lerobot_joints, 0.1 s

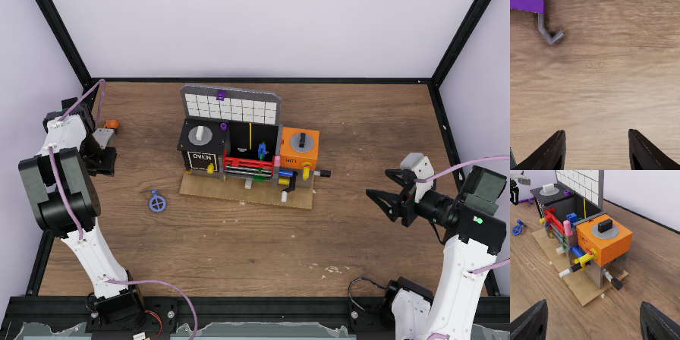R joints -29 46 50 -58 -62 -51, 215 -245 267, 66 65 -38, 71 -71 1, 61. L joints 18 114 85 -58 0 22, 359 431 63, 6 2 -100, -4 -100 -2, 42. Camera -178 25 979, 51 -1 -86, 0 -100 1
{"right_j1.pos": -29.0, "right_j2.pos": 46.1, "right_j3.pos": 49.5, "right_j4.pos": -57.7, "right_j5.pos": -62.4, "right_j6.pos": -51.2, "right_grip.pos": 63, "left_j1.pos": 18.4, "left_j2.pos": 113.5, "left_j3.pos": 85.2, "left_j4.pos": -58.5, "left_j5.pos": -0.3, "left_j6.pos": 21.8, "left_grip.pos": 44}

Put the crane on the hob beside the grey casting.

{"right_j1.pos": -29.0, "right_j2.pos": 46.1, "right_j3.pos": 49.5, "right_j4.pos": -57.7, "right_j5.pos": -62.4, "right_j6.pos": -51.2, "right_grip.pos": 64, "left_j1.pos": 20.4, "left_j2.pos": 124.9, "left_j3.pos": 100.4, "left_j4.pos": -66.4, "left_j5.pos": 0.3, "left_j6.pos": 23.8, "left_grip.pos": 43}
